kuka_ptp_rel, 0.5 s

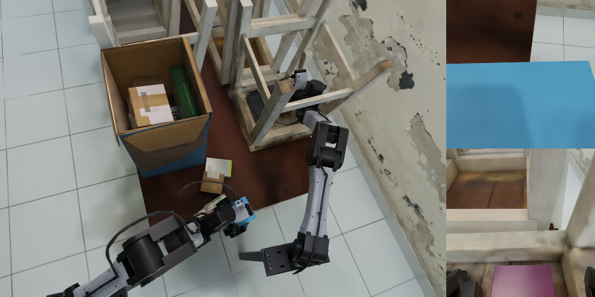R joints -21 167 121 20 -26 -11, 673 -498 150, 92 10 -39, 10 -99 -2, 90. L joints -69 140 62 40 4 3, 173 -182 112, 21 -76 -62, -96 -27 0, 83. Camera 61 13 1082, 35 -17 -92, -19 -97 11

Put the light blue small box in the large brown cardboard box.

R: PTP_REL {A1 -0.04, A2 0.10, A3 -0.11, A4 0.33, A5 -0.18, A6 0.03}
R: GRIP(91.0)
L: PTP_REL {A1 -0.04, A2 0.22, A3 0.09, A4 -0.02, A5 -0.15, A6 -0.03}
L: GRIP(77.1)
